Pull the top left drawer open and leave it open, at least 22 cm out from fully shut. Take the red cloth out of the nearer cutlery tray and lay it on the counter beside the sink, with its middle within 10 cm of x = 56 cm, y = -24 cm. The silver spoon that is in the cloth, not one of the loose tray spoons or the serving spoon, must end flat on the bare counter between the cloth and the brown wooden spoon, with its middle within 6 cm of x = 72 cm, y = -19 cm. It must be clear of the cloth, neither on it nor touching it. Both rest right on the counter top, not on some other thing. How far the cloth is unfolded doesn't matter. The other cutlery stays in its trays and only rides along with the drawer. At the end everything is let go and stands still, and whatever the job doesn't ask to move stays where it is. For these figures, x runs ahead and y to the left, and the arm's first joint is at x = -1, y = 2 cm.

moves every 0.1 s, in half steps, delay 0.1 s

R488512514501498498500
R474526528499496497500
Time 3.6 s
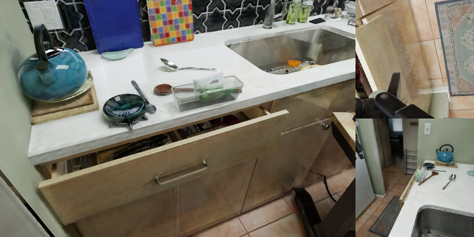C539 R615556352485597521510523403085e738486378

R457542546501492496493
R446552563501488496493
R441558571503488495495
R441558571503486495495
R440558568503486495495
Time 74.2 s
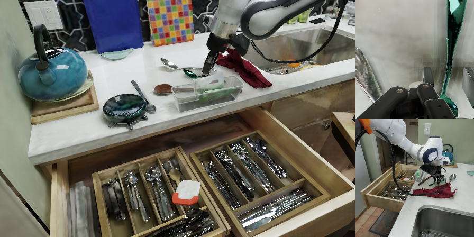C539 R522604451476597509465500407031e646506408

R521392490501500498519
R528386487499500497519
R527392485499500494535
R526404486499500494526
R522412488498500496534
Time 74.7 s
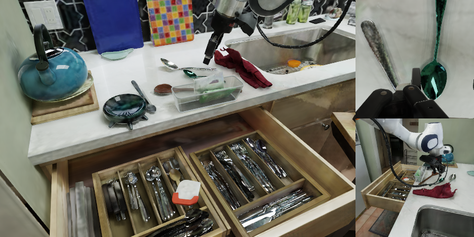C539 R524585450474596510464500407056e652499405

R516416491498500496525
R511442495498500496517
R504468498498498496508
R500488500
hold
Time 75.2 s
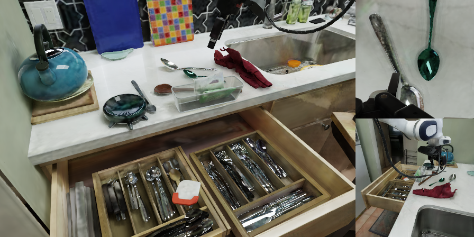C539 R526572448474596510464500407085e656495403

R498502503
R498500503
R496500502
R496500502
R496500502
R496500502
R496500502
R493500503
R492500504
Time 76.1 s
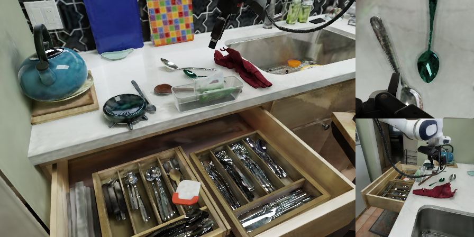C539 R527572448476597509465500406085e656495403

R491502503
R492504504
R492504502
R493504503
R493504503
R493504503
R493504503
R493504503
R493502503
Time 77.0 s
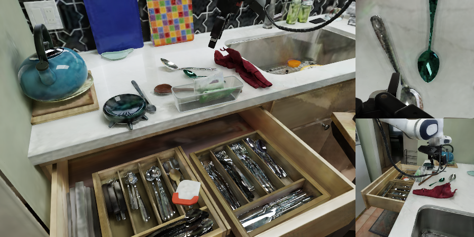C539 R527572448476597509465500406085e656495403

R494502501
hold
hold
hold
hold
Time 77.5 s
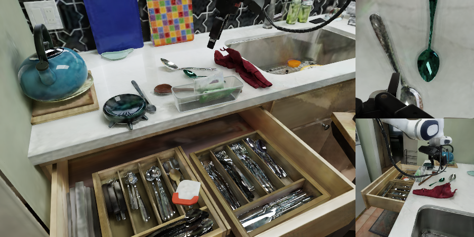C539 R526572448476597509465500406085e655496404

hold
hold
hold
hold
hold
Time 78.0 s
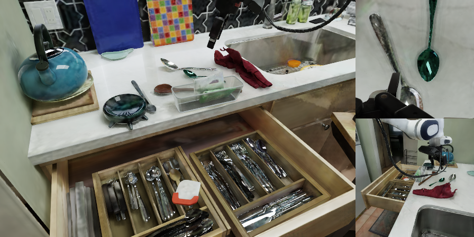C539 R526572448476597509465500406085e655496404

done
